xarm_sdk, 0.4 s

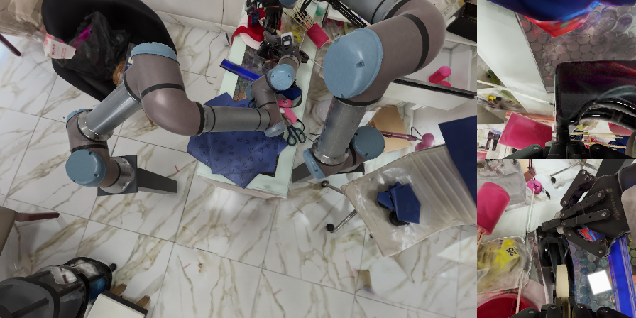R 503 -227 150, -12 -17 -98, -81 58 0, 9. L 454 -322 93, 73 -39 -56, 46 89 -1, 0. Camera -165 -27 1014, 18 -1 -98, -9 -100 -1
right.set_servo_cartesian([502.7, -226.9, 150.4, 179.8, -12.2, -125.5])
right.set_gripper_position(82)
left.set_servo_cartesian([453.9, -322.2, 92.6, -178.7, 55.6, 153.8])
left.set_gripper_position(4)

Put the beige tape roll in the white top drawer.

right.set_servo_cartesian([502.8, -226.9, 186.3, 179.9, -12.1, -125.5])
right.set_gripper_position(0)
left.set_servo_cartesian([454.0, -320.3, 84.7, -179.6, 55.1, 153.0])
left.set_gripper_position(1)
